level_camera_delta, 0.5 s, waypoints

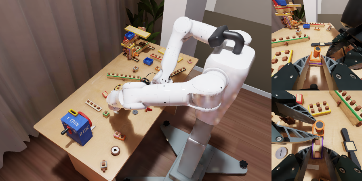R 40 1011 935, -46 86 24, 49 1 87, 32. L -7 983 951, 43 51 74, 87 0 -50, 31. Camera 1036, 0 71 70, 100 0 0

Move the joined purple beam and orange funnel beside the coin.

R505506501500500498513 L501497504501499500469
